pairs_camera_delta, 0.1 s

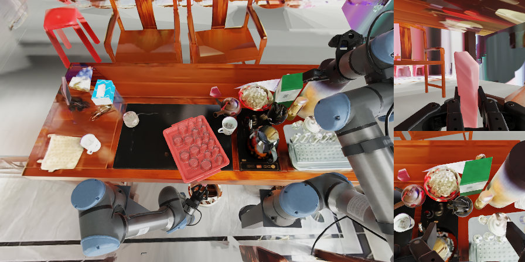R 429 -180 737, 2 -1 100, 100 0 -2, 87. L 59 359 1399, 55 -82 17, 82 50 -27, 23. Camera 1745, -2 -48 -88

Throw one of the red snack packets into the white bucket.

L: rotation rx=-0.1 ry=+0.0 rz=+0.0 grip=+40
